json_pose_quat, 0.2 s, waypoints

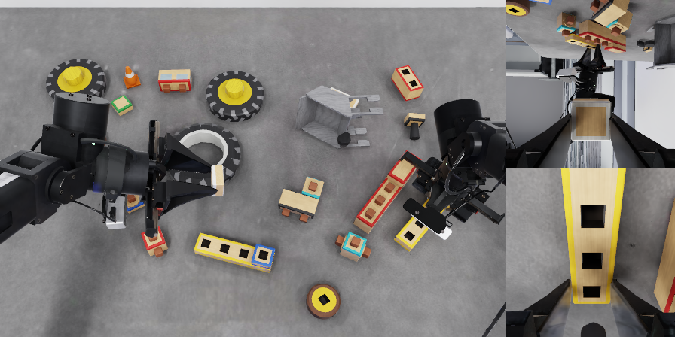R 351 -323 28, 17 -17 -97, 69 73 0, 31. L 297 60 182, 10 -93 -35, 99 11 -1, 31. Camera -3 2 716, 51 0 -86, 1 -100 1
{"right": {"position": [0.351, -0.323, 0.028], "rotation": [0.111, 0.367, 0.922, -0.047], "gripper": 0.031}, "left": {"position": [0.297, 0.060, 0.182], "rotation": [0.422, 0.547, 0.613, -0.383], "gripper": 0.031}}

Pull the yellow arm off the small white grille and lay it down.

{"right": {"position": [0.352, -0.323, 0.027], "rotation": [0.117, 0.368, 0.921, -0.049], "gripper": 0.052}, "left": {"position": [0.297, 0.061, 0.183], "gripper": 0.000}}
